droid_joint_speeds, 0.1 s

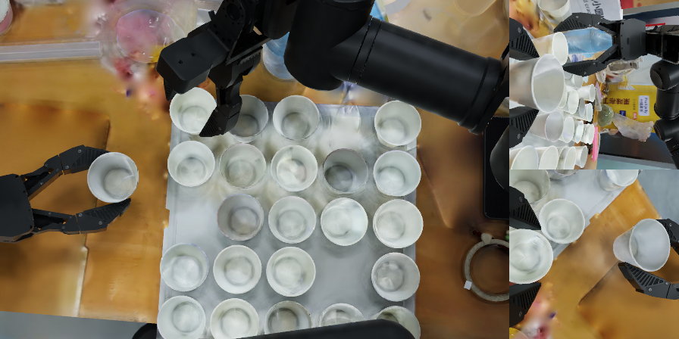R joints -67 -22 77 -82 -9 22 77, 431 70 83, -26 40 -88, 83 55 0, 67. L joints 12 33 9 -99 21 -2 -81, 342 179 108, 17 -96 -24, -99 -17 0, 58. Camera 155 19 1060, 18 -3 -98, -15 -99 0

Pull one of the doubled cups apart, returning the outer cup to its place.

[0.03, 0.04, 0.02, 0.11, 0.02, -0.07, -0.02, 0.43, 0.00, 0.00, 0.00, 0.00, 0.00, 0.00, 0.00, 0.52]
